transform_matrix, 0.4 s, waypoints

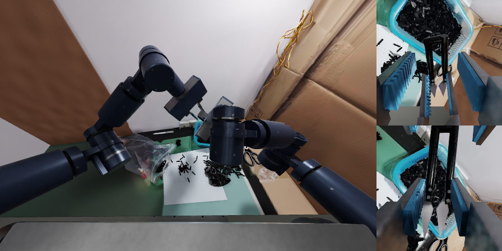R 512 -87 282, 61 -2 -80, 64 -58 50, 24. L 540 -47 304, 19 -47 -86, 53 -68 50, 39. Base. Head 0 52. Camera 154 1 703, 62 0 -78, 0 -100 0
right matrix: 0.470 0.642 0.605 0.512 0.816 -0.578 -0.021 -0.087 0.336 0.503 -0.796 0.282; gripper: 0.024
left matrix: 0.823 0.534 0.193 0.540 0.555 -0.684 -0.474 -0.047 -0.121 0.497 -0.859 0.304; gripper: 0.039
base: 0.000 0.000 0.000
head: 0.000 0.899

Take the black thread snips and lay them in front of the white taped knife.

right matrix: 0.473 0.641 0.604 0.512 0.815 -0.579 -0.023 -0.087 0.335 0.503 -0.797 0.282; gripper: 0.000
left matrix: 0.821 0.539 0.186 0.540 0.556 -0.684 -0.472 -0.044 -0.128 0.491 -0.862 0.303; gripper: 0.040
head: 0.000 0.897
